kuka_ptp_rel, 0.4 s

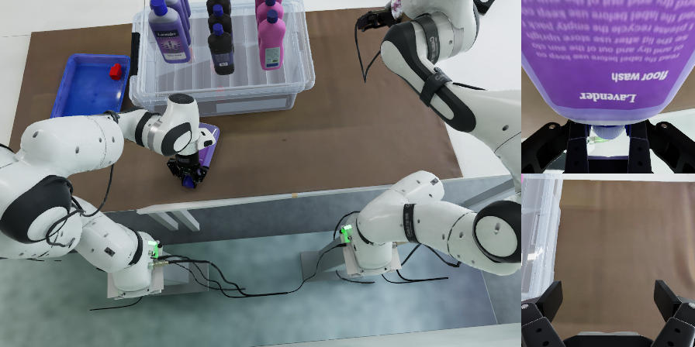R joints 28 -41 -22 -134 -21 125 14, 479 -405 377, 50 4 -87, 3 -100 -2, 88. L joints -45 -12 0 -156 -11 121 -15, 194 198 19, -40 14 -91, -33 -94 0, 38. Camera -195 -29 1110, 35 -2 -94, -9 -100 -1

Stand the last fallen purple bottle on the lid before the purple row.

L: PTP_REL {A1 0.45, A2 -3.12, A3 0.00, A4 2.26, A5 0.71, A6 -6.22, A7 -0.77}
L: GRIP(0.2)
